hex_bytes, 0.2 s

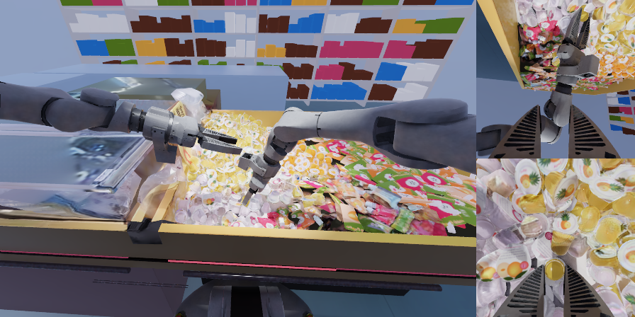R 39 582 581, -29 94 15, 45 0 89, 36. L -10 272 488, 91 36 18, -21 5 98, 55. Base. Camera 610, 0 55 84, 100 0 0

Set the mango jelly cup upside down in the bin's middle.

800800800800800800A6A800800800800800800885800800800
